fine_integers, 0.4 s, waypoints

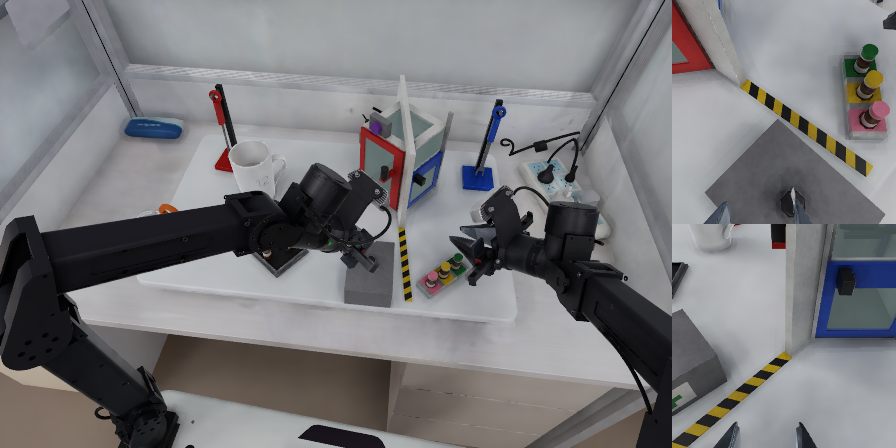R 367 -156 111, 52 73 -43, 81 -58 0, 28. L 323 11 126, 52 -46 -72, -66 -75 0, 30. Camera -110 -37 710, 61 13 -78, 18 -98 -2
36730,-15593,11103,-20548,-10563,-12947,2781,32321,1126,12597,25118,-9500,10235,2977

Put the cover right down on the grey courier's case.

36739,-15596,11102,-20556,-10555,-12953,2772,29826,1479,11794,25435,-9747,9548,3008
